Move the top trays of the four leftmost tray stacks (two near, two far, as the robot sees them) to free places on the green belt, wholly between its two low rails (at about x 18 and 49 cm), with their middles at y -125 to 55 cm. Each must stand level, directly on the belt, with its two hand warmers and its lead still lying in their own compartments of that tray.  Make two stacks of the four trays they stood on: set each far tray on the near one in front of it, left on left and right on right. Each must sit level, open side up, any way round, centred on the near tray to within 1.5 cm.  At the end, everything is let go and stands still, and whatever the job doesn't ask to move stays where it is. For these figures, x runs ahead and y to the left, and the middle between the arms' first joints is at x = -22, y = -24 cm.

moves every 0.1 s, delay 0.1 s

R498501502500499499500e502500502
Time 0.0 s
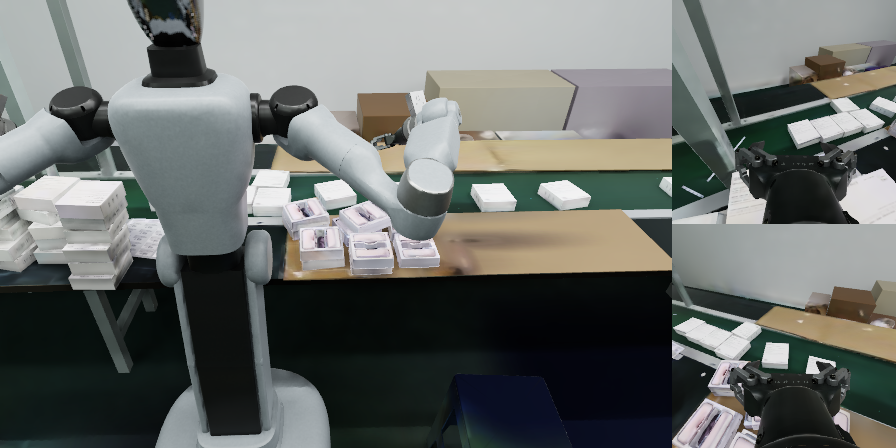C535 R532641554468557576592500540103e531606411 L303639549529556577593503464102e308609407

R491504507501495497500e507501507
R480507515501490493500e515501516
R468510521502485490500e523501525
R456511526504480487500e528501533
R447513528505476484500e532499542
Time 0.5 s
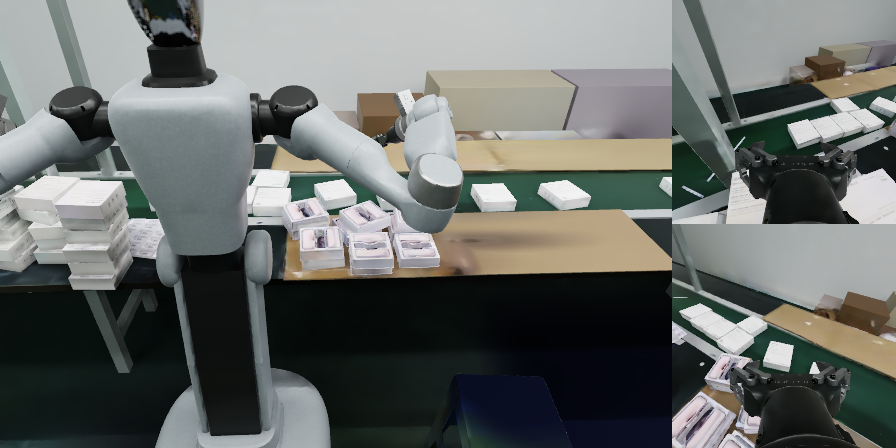C535 R521645562462560570582486556103e539606421 L303639549529556577593503464102e308609407

R438513528506472481500e534496550
R431513525508468478500e534492558
R426513520510465477500e532487564
R423513513511462476500e528482569
R424515504512459474500e522476573
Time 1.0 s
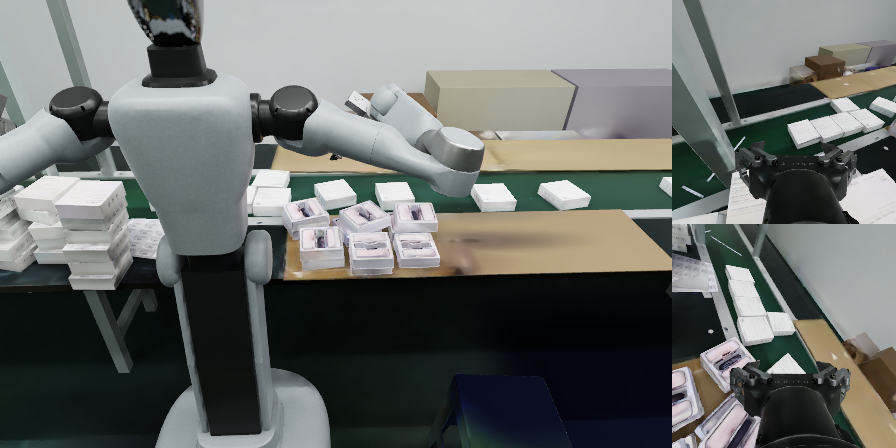C535 R488652575453569555527451583103e554601449 L303639549529556577593503464102e308609407

R427516495514457473500e516470575
R433518486514456473500e508464574
R441521478513455473500e500460573
R451524473512455473500e492456571
R467525469511456473500e485450565
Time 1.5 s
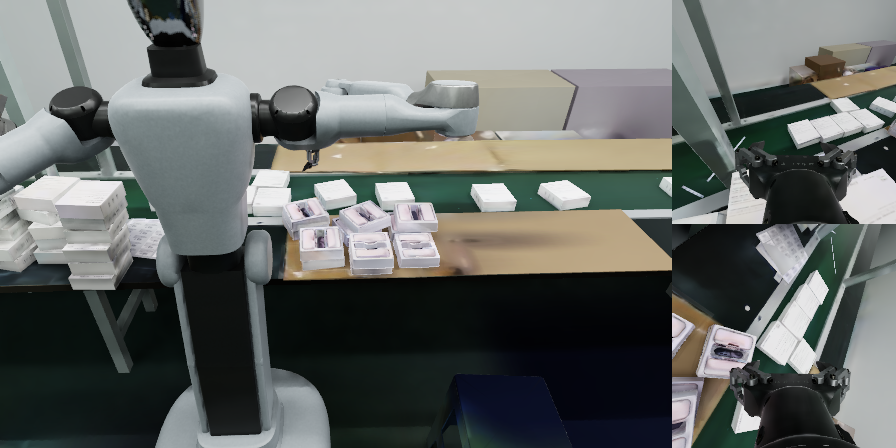C535 R457662568456582537440442555103e558584484 L303639549529556577593503464102e308609407

R479525467510458474500e479450558
R492525468509460474500e474451550
R501523470507463475500e470453544
R509520474506467477500e469457536
R515516478505471479500e469461528
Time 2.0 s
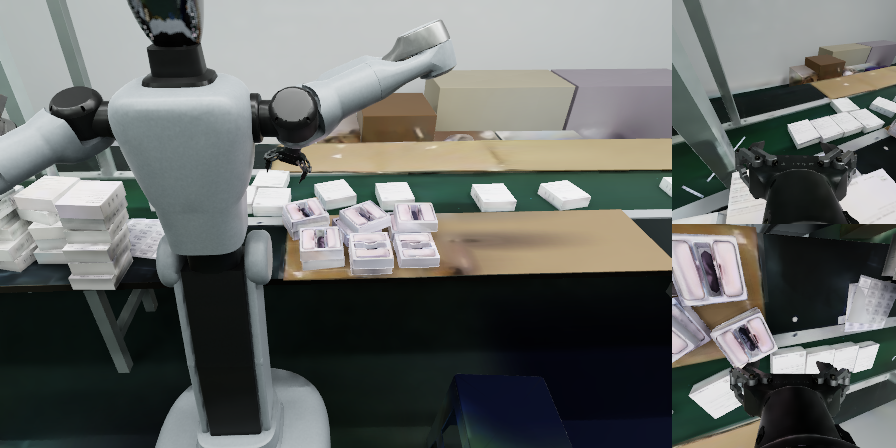C535 R454674554475593526403476491103e548561508 L303639549529556577593503464102e308609407

R518513481503475482500e472467521
R517509486502480485500e476473516
R514506491501486489500e481481511
R508503494500492493500e488489507
R504501497500497497500e495495503
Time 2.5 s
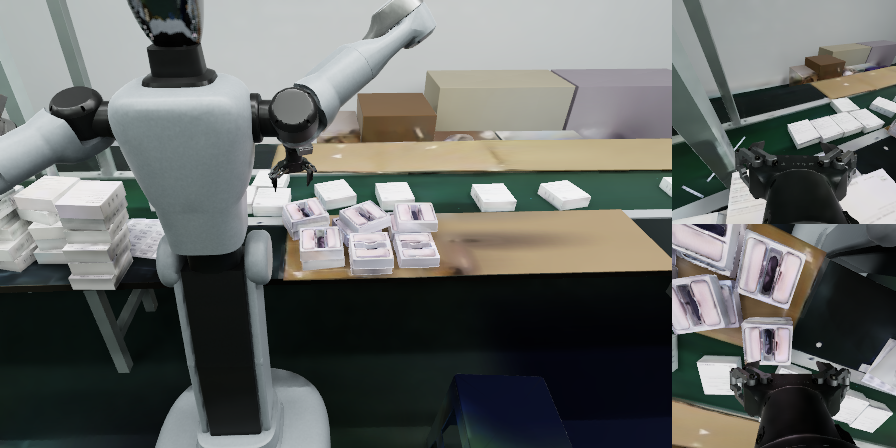C535 R461679548489597523408499461103e537549517 L303639549529556577593503464102e308609407

R501500498
R500500499
hold
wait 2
R500506501500501500460
R500512503500501500460
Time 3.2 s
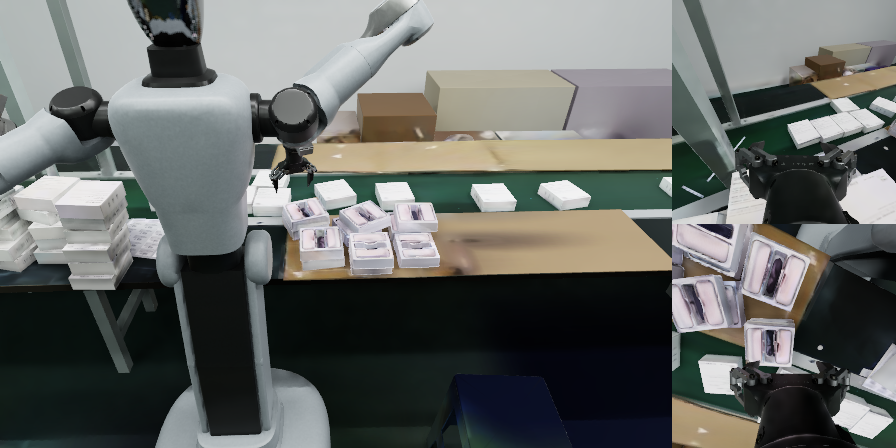C535 R461679548490597524408500460094e536549519 L303639549529556577593503464102e308609407

R500520506500501500465
R499524508500502500484
R499526507499502500495
R499526508499502500500
R499525507
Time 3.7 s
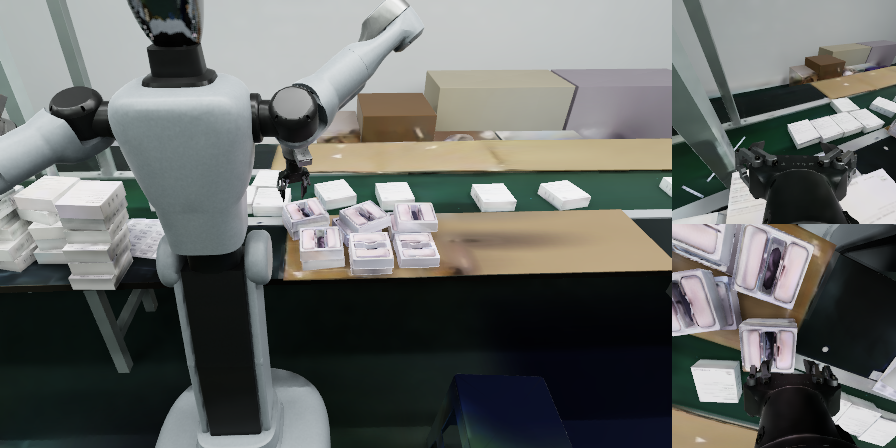C535 R461690551491597524407500463059e532554528 L303639549529556577593503464102e308609407

R499522505
R499516504
R499513503
R499511502
R499510500
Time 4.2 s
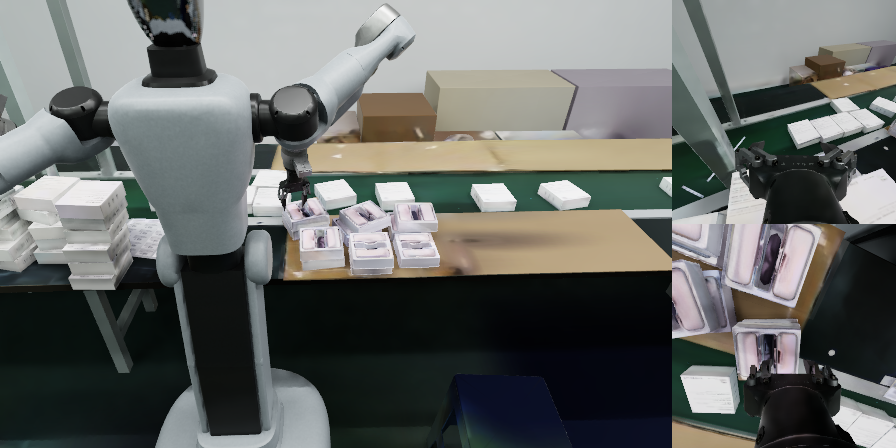C535 R461699553491597523407500463059e530560534 L303639549529556577593503464102e308609407

R500508501
R500507501
R500506501
R500506500
R500506500
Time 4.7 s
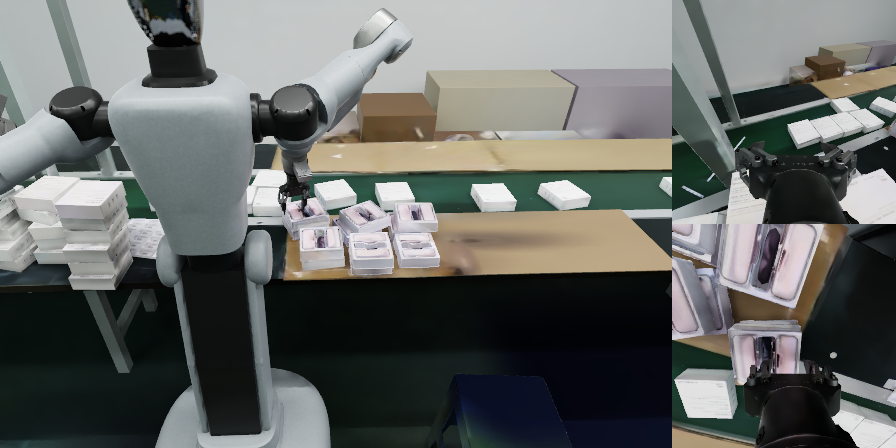C535 R460702553491597523407500463059e529562536 L303639549529556577593503464102e308609407

R501506501
R501504501
R501502501
hold
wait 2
R501500500500501500460
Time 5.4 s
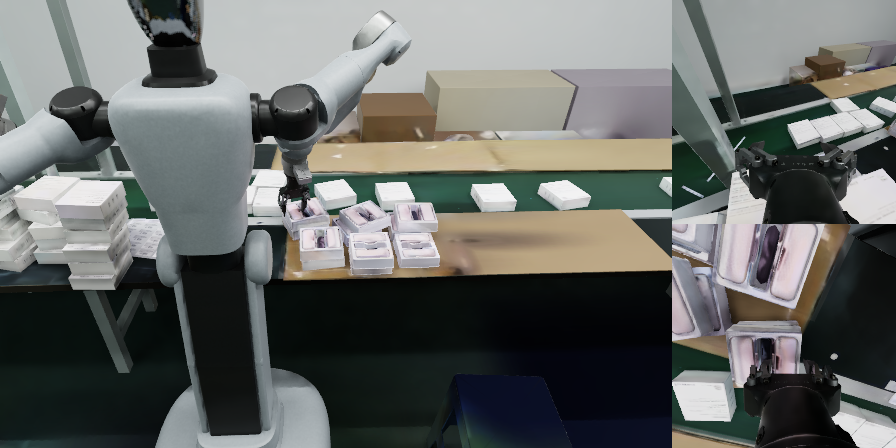C535 R460703553490597523407500463059e528564537 L303639549529556577593503464102e308609407

R501500500500501500460
R500500500500501500460
R500499500500500500460
R500487500500500500460
R500474500500500500460
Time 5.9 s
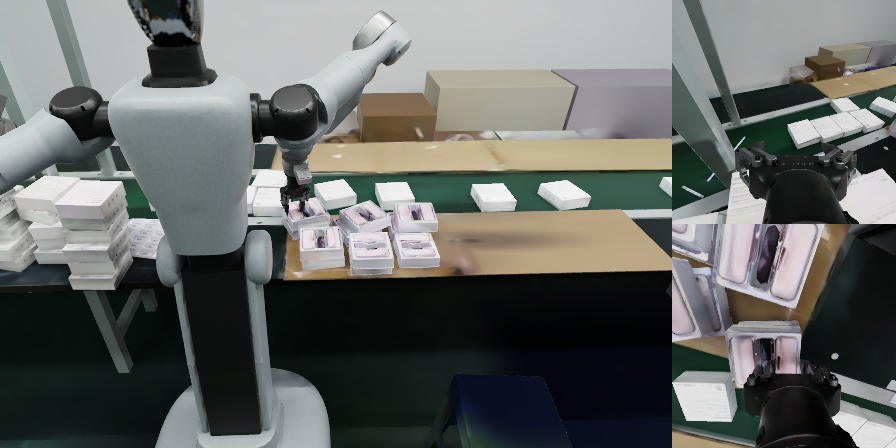C535 R461702553491597523407500464042e529561534 L303639549529556577593503464102e308609407

R504462511
R509456521
R512464527
R514474527
R509487517
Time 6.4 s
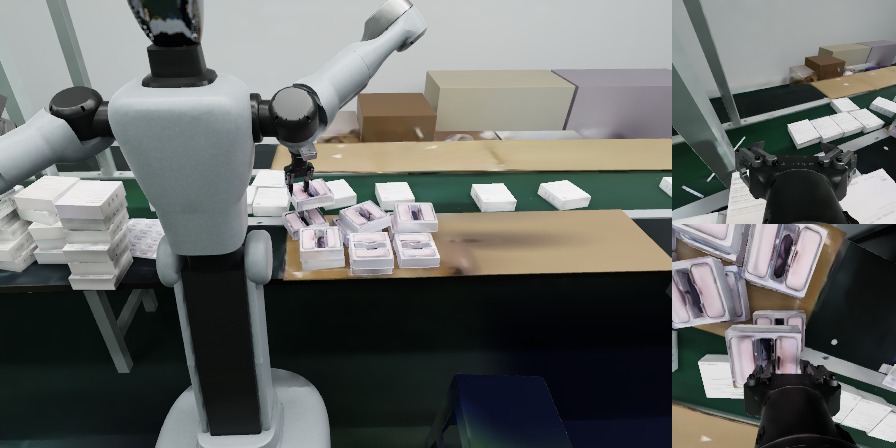C535 R466686560491597523407500463042e535552523 L303639549529556577593503464102e308609407

R503494508
hold
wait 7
R501501503e499500502
R504504512500501500490e497502505
R511508525500503499490e495503508
